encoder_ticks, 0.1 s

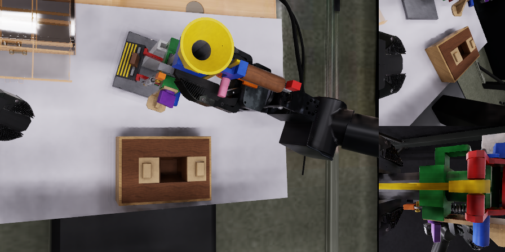R joints 84 -132 -44 -110 109 54 -3, 420 37 336, 28 94 19, -96 29 -2, 38. L joints -85 81 -98 -93 40 -29 -87, 324 295 203, -31 -66 -68, -86 50 -10, 0. Camera 292 202 876, 4 -30 -95, -1 -95 30
3003,551,1544,792,3290,2663,2010,38,1086,2970,938,992,2509,1720,1060,0

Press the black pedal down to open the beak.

3009,543,1533,800,3284,2677,2007,0,1086,2970,938,992,2509,1720,1060,0
